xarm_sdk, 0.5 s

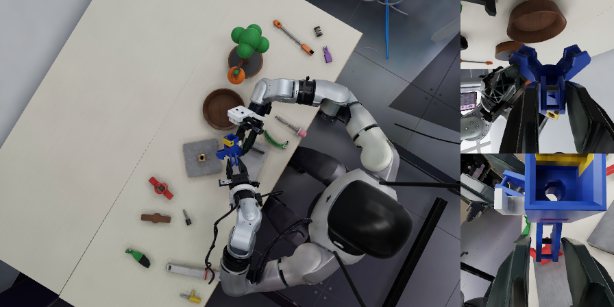R 293 11 137, -19 95 -23, 80 2 -60, 26. L 289 51 171, 60 -51 -61, 73 66 16, 17. Camera 293 65 1083, 2 -3 -100, -83 -56 0
right.set_servo_cartesian([293.0, 10.8, 137.1, -110.8, -49.8, 27.7])
right.set_gripper_position(267)
left.set_servo_cartesian([289.0, 50.6, 171.0, 165.0, 50.8, 120.5])
left.set_gripper_position(176)

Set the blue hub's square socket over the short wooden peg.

right.set_servo_cartesian([298.8, -12.6, 142.8, -111.1, -49.8, 27.8])
right.set_gripper_position(269)
left.set_servo_cartesian([289.0, 50.6, 171.1, 164.9, 50.8, 120.5])
left.set_gripper_position(45)
